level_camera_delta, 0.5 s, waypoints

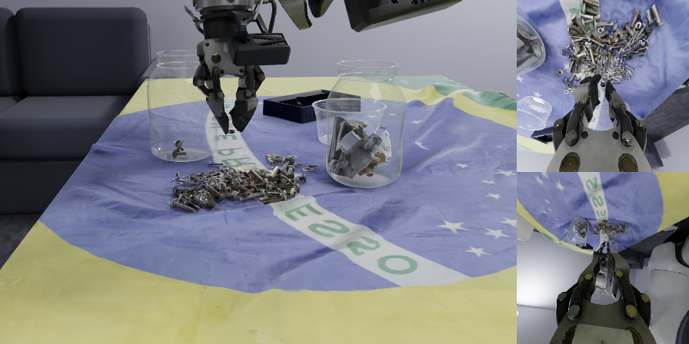R 37 23 522, -1 79 61, -93 21 -29, 14. L -37 189 830, 7 98 -17, -95 1 -31, 8. Camera 266, 0 29 96, 100 0 0

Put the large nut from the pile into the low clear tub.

R500500500500500500501 L571468582490438491492
